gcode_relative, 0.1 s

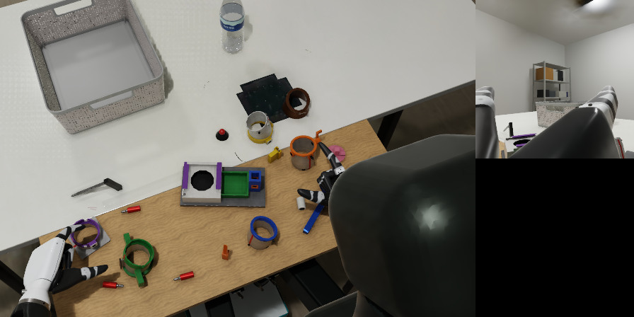R 403 -147 155, 64 59 48, 68 -73 -1, 103, tips -15 4 213, -8 124 209, -21 60 145, -42 70 137, -64 81 133. L 425 334 103, 21 -90 -38, 98 20 7, 88, tips 20 57 186, 13 164 181, 26 99 132, 45 106 120, 66 117 112. Camera -4 184 1107, 44 -18 -88, -38 -93 0

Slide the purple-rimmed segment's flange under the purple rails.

T2 G91 G1 X8.2 Y5.5 Z-4.3 A3.9 B1.4 C0.4 S86.8
